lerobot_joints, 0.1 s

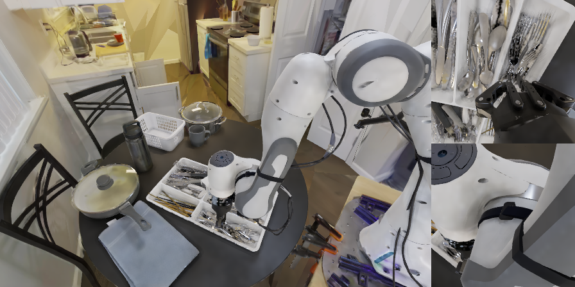R joints 14 37 9 -128 -17 164 8, 473 224 31, 0 1 -100, -52 86 1, 22. Camera 194 559 793, 51 -57 -64, -76 -65 -2
{"j1.pos": 13.9, "j2.pos": 37.2, "j3.pos": 8.7, "j4.pos": -127.8, "j5.pos": -17.3, "j6.pos": 164.0, "j7.pos": 7.6, "grip.pos": 25}

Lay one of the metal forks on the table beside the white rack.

{"j1.pos": 13.8, "j2.pos": 36.8, "j3.pos": 8.8, "j4.pos": -128.1, "j5.pos": -17.3, "j6.pos": 163.9, "j7.pos": 7.5, "grip.pos": 24}
